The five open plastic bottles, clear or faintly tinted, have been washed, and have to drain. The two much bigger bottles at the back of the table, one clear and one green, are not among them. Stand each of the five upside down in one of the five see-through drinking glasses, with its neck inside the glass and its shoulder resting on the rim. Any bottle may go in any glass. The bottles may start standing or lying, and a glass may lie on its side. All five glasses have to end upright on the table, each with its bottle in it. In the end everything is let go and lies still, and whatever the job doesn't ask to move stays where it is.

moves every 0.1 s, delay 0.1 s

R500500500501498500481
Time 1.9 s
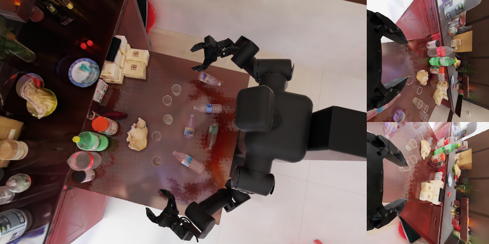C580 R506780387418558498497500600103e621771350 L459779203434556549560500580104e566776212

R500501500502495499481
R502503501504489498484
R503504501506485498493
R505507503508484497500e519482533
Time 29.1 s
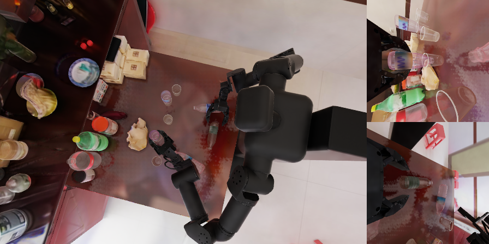C580 R549827301485568428402500521084e637755369 L457803284441553561428500431065e531740173

R498509490 L500498499500500501511
R497511487 L502496498
R497513485 L504494497
R497513485 L508491492
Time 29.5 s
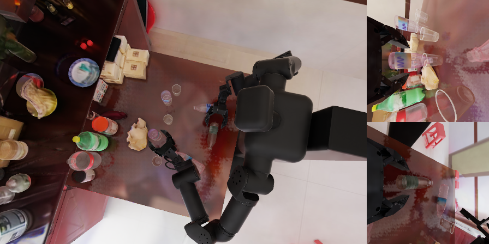C580 R548831297485568429402500521084e635757367 L458802283441553561428500431084e532738172

R497511486 L510487488
R498507491500499500460 L516486485506495497500
R499504494500499500460 L520486483512491494500
R499501498500500500460 L520495486513490492500
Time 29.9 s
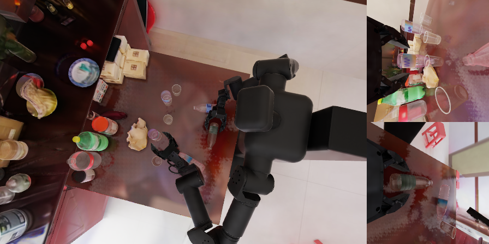C580 R547835292485568428402500521068e633760364 L463797279440550562431506428084e535733168

R500498499500500500460 L516501490512490491500
R500494500500500500460 L514502494513490491500
R500490500500500500460 L513501495513490492500
R497490502502497502460 L515502495512491491500
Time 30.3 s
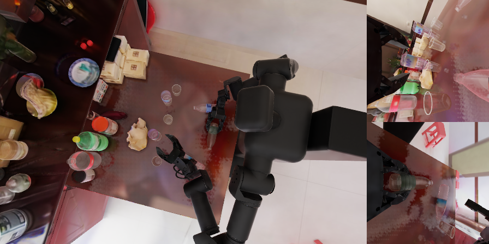C580 R546834291485568428402500521052e632761364 L468795276436545562444528422084e541730164

R492491503504495504490 L516502495512491491500
R488492503505494505490 L514501495512491492500
R487493502505494506490 L514502496512492492500
R487494502505493506490 L514502496511493492500
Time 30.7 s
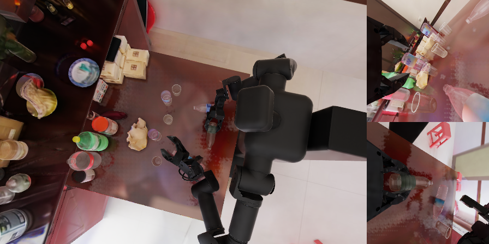C580 R543831292485571431401493514052e630761366 L473795273432541561459548422084e544730163

R487494502505493506490 L514502496511493492500
R486492502506493506490 L513501496511492492500
R487492502506493506490 L513501496511492492500
R487491501505493506490 L514501498511493492500
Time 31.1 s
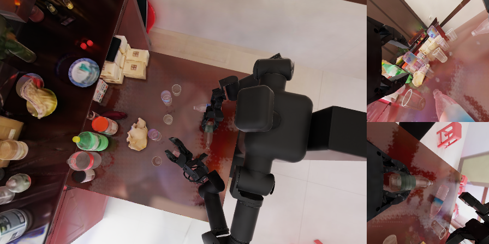C580 R538829293486576436401484503052e625763368 L477795271430539560473563427084e548731162

R488492502505493506490 L514502497511493492500
R486490502506492507490 L515501496513492491500
R485489503507491508490 L516501495514491490500
R484487503507490508490 L517502494514490489500
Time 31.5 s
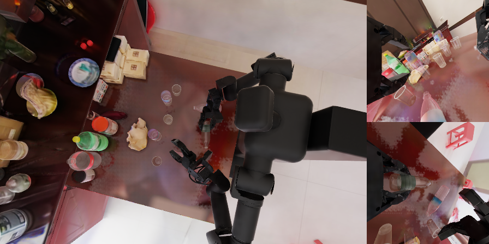C580 R533826294485580441403476491052e619765370 L482796269427537558489578438084e551732162

R484488503507490508490 L517502494514490489500
R483487503507490508490 L518502495514491489500
R484486503507491508490 L517502494514491489500
R486487503507492508490 L515502495512492491500
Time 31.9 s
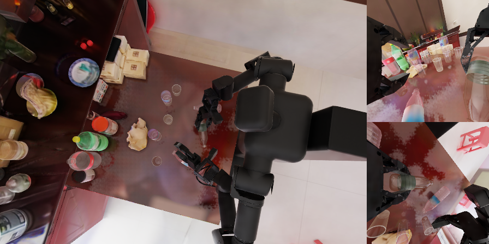C580 R527821296484584448409467475052e612767372 L488796266425536555509589455084e555733161

R489489502506492507490 L513502496510493492500
R488487502506491507490 L513502494512492491500
R485485504508490508490 L514501493514491490500
R483484504508490509490 L515502492514491489500
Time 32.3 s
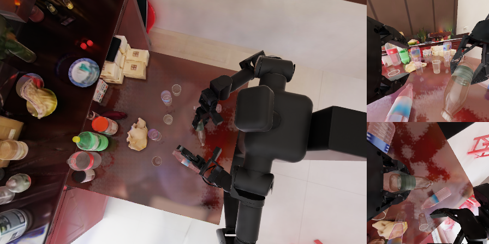C580 R522816297481587454416461461052e605767374 L493798264423537553526593473084e558733161

R483484503508490509490 L515502492513491489500
R484484504508490509490 L514502492513491489500
R484483503508490509490 L515503492513491489500
R484484504508490509490 L514502492512491489500
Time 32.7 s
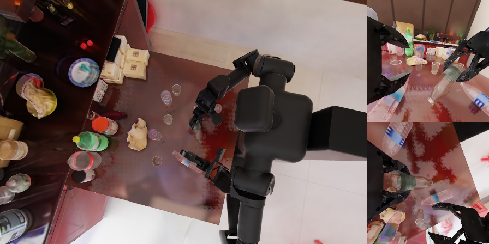C580 R515810298477589461428457445052e597767376 L499799260422539550543590496084e560730159

R484483504508490509490 L514503492512492489500
R484484505509490509490 L513503493512492490500
R483484504508490509490 L512505491511492490500
R484484504508489509490 L512505492511492490500
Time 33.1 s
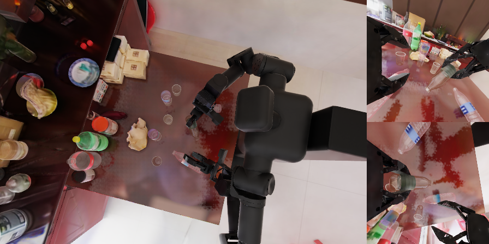C580 R509804299471590467443456431052e588766378 L505801256423543547555581518084e559725158

R483485505509490509490e476490511 L512505491511492490500
R483486505509490509490e476488511 L512507490511492490500
R483486506509490509490 L511508490510492490500
R483486506508490509490 L510509489509492490500
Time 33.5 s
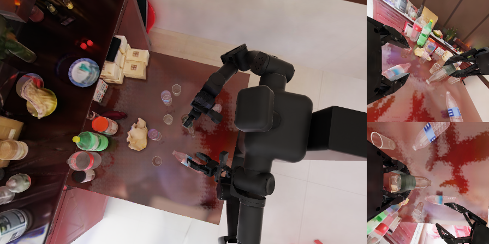C580 R503798300464589473460459418052e579762381 L510804253423546545563567538084e557721157

R483487506508490509490 L510508490509492490500
R482487507509490509490 L510509490509492490500
R481487506509490510490 L510510490510492490500
R480488506509489510490 L509511489510491490500
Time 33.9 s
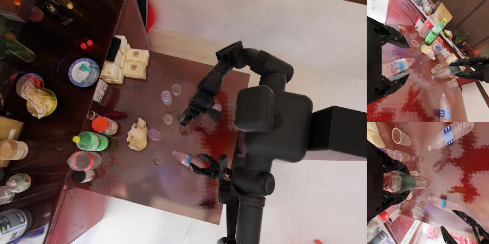C580 R496793302456587477478465409052e571759383 L515807249426551543566551555084e555718156

R481489506509489509490e480483509 L508512488509491489500
R479489507509490510490e481483509 L508512489508492489500
R479490508510490510490 L508512489508492490500
R480492507509490509490 L507512490508492490500
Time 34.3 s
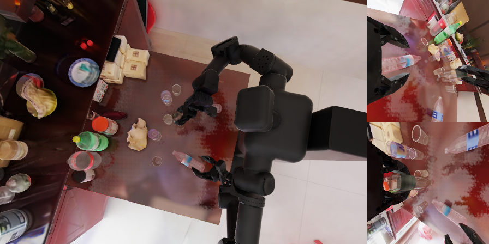C580 R488789304448583481497475403052e564753385 L518811245428557540564532569084e554717156

R480493506508490509490 L507513490507492490500
R481494507508491508490 L505512491506492491500
R483496507507492507490 L504512492506493492500
R487497505505494505490 L503508495504495495500
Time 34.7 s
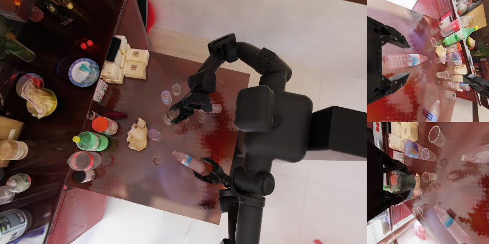C580 R481787306440578482513487402052e559749387 L520816241432562538559516579084e555717156

R490499505505496504490 L502507496503496496500
R490499504504496504490 L501505498503496496500
R492499502503496503490 L501505497502496497500
R494499502502497503490 L500503498502497498500
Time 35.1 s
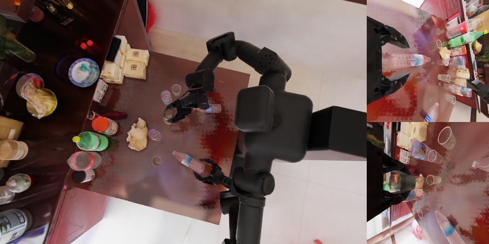C580 R477786308437576482521494402052e557747387 L521819239433565537555510583084e557718156

R495500502502498502490 L500503498502498498500
R496501503502498502490 L500503499502498498500
R494500503502498502490 L500503499502498498500
R495500502502498502490 L500503499502498498500
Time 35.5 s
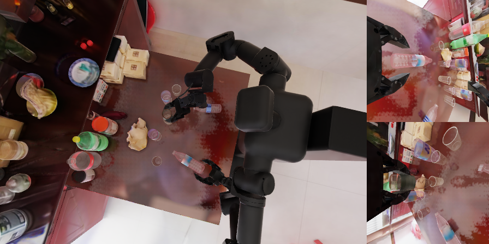C580 R474786308435574482524498403052e556746388 L521821238434566536552506585084e557718156

R496499502 L500502499
hold
hold
hold
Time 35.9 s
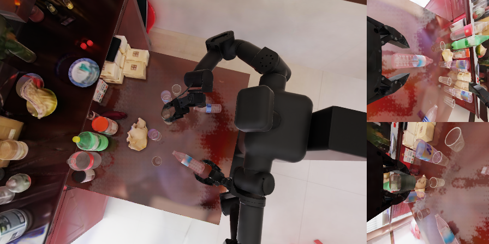C580 R473786309434573482526499403052e556745388 L521821237435567536551504586084e558718156

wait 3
R500503501
R501505501
R501506502
R502507501
R501508500
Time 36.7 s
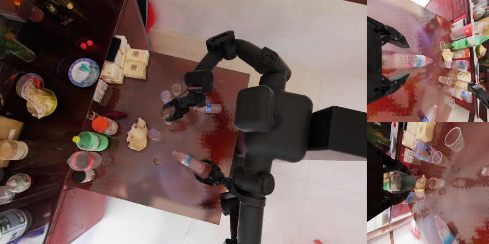C580 R473787309434573482526500403052e557745388 L521821237435567536551504586084e558719156

R501508499
R501507499
R501507499
R501507499
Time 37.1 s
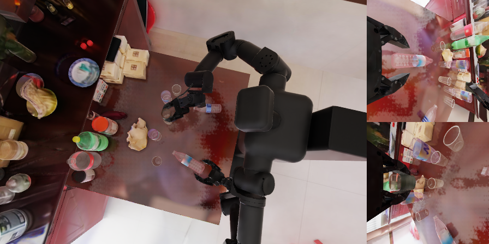C580 R473789309434573482526500403052e557746388 L521821237435567536551504586084e558719156

R502507499
R501507500
R501507500
R501507500
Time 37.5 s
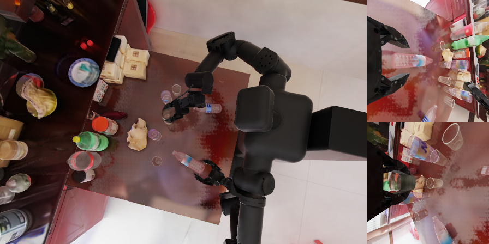C580 R473792309434573482526500403052e558747388 L521821237435567536551504586084e558719156

R501508499
R501507499
R502507499
R501507499
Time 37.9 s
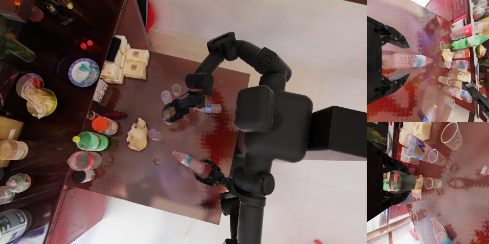C580 R473794309434573482526500403052e559747388 L521821237435567536551504586084e558719156

R502507499
R501507500
R501508499
R501508500
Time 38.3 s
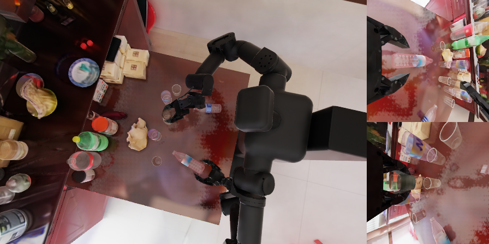C580 R473796309434573482526500403052e559748387 L521821237435567536551504586084e558719156

R502505499
R502503500
R502502500
R501502499
R501502499
R501502500
R502502499
R502502499
R502502499
R502502499
R501501499
R501501499
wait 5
R501500500501500500533 L495506503
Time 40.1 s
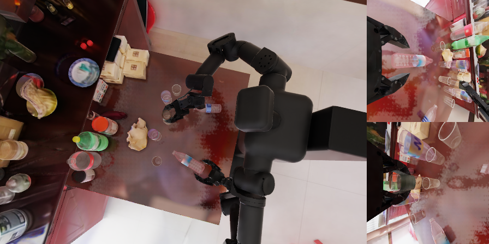C580 R473797309434573482526500403052e560749387 L521821237435567536551504586084e559719156

R501499500501500500533 L489512506
R503491500500500499529 L480518509
R505482500500500499513 L474521512
R500482501 L480513509
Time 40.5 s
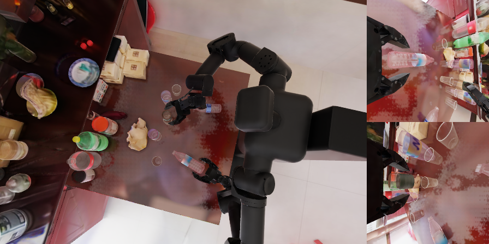C580 R475797309436575482526499403082e560748387 L518827240436567537552504585084e563724157

R511493503500501498500 L479512508501499501500
R526502506500502494500 L478520510
R533505506500503493500 L481513507500499501460
R533506508500503492500 L489503504500499501460
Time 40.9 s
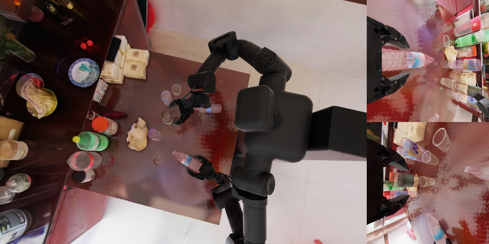C580 R483795310440578484524498403084e561748389 L510834244436567537552503585080e568732160

R521504505500502495500 L497501501500500500460
R518503507500502496500 L494491501497506504460
R525505507500503494500 L489480501494513509460
R520504508500502495500 L486481502494516512460
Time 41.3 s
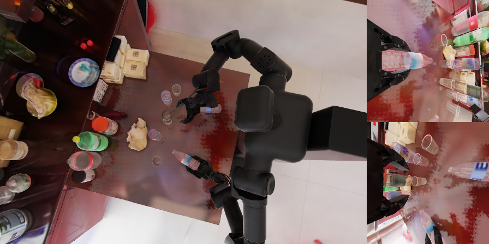C580 R493798312447584485521496402084e565748391 L507832245435565539556507583058e567732160

R513502505500501497500 L489489501493515511490
R509501505 L490493500493514511490
R510502504500501498500 L488492501493515512490
R510502504500502497500 L488492500494515512490
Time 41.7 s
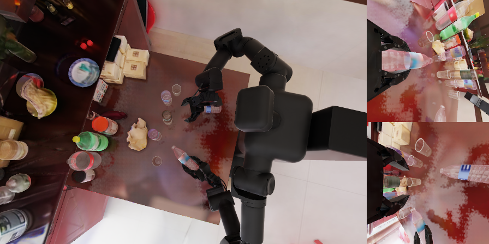C580 R500799314451586486519495402084e568748393 L503827247434558548570524567058e561728158

R509501505 L487490500494515512490
R509501505500501498500 L488490499493514512490
R510502505500501498500 L488489500493514513490
R508501505500501498500 L489489501494514513490
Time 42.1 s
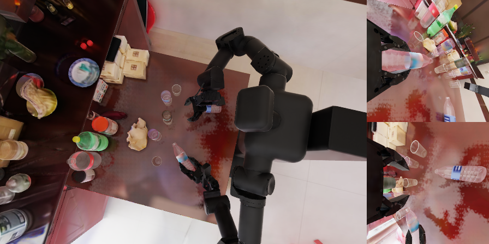C580 R504801315455588487517494402084e570747394 L499823247436551557577542549058e557725158

R509502505500501498500 L489490500494514513490
R508502506500502498500 L489489500494514513490
R510502505500502497500 L489489500494514513490
R509501505 L489488500494514513490
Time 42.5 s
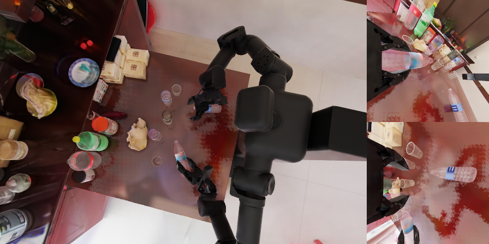C580 R509802317458590488515494401084e573747396 L495818248440544566575560529058e554722157

R508501505500501498500 L489488500494514513490
R509502506500501497500 L489487500494514514490
R508502506500501498500 L489488500494513514490
R508502506501502498500 L490488500494513514490
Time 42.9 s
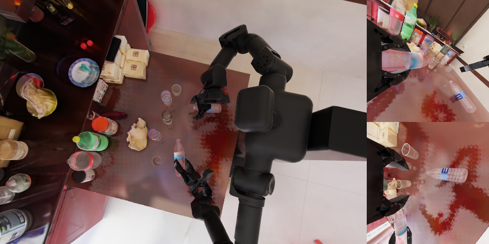C580 R513803319462592488514493401084e575746397 L492813249446539575566574509058e550719157

R509502505500502498500 L490487500494513514490
R509502504500501498500 L489486499494513514490
R509502505500501498500 L489486500494512515490
R508502505500501498500 L489486500494512515490
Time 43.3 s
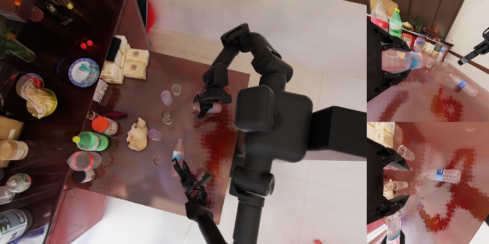C580 R517805320465593489512493401084e577745398 L490809250454536581550586490058e547716158

R509503506500501497500 L490486500494513514490
R508502505500501497500 L489486500494513515490
R507502505500501498500 L489486500494512515490
R507502505500501498500 L490486500494512515490
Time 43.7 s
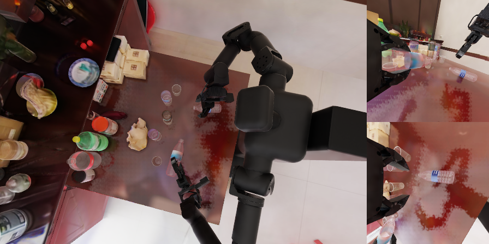C580 R521806322469595489510492401084e579744399 L487804250462535586529593475058e544713158

R508502505500502498500 L490486500494512515490
R508502505500502498500 L490487500494512515490
R508502505500501498500 L490487500494512514490
R507502505500501498500 L490487500494512514490
